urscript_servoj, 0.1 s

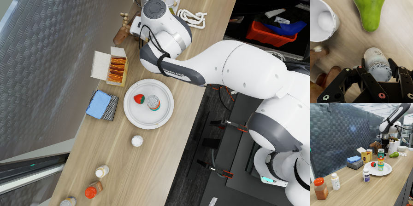R joints -20 37 -2 -92 2 130 -68, 646 -255 49, 0 0 -100, -71 71 0, 52. Camera 502 80 1040, 6 -12 -99, -93 -38 -1
servoj([-0.3414, 0.6430, -0.0407, -1.6081, 0.0376, 2.2687, -1.1941])
rq_move(105)

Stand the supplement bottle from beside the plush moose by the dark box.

servoj([-0.3382, 0.6547, -0.0438, -1.5890, 0.0323, 2.2549, -1.1894])
rq_move(224)
